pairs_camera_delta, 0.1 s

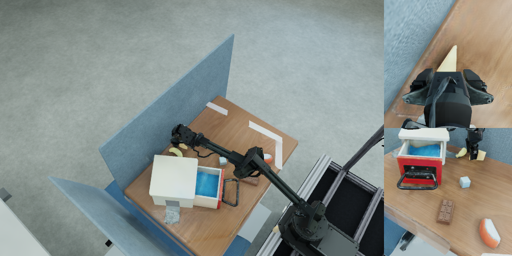R -30 65 1105, 5 36 93, 100 6 -7, 55. Camera 967, 0 -57 -82

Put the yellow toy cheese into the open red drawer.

position x=+1 y=-5 z=+2 rotation rx=+0.6 ry=-0.5 rz=+0.4 grip=-11
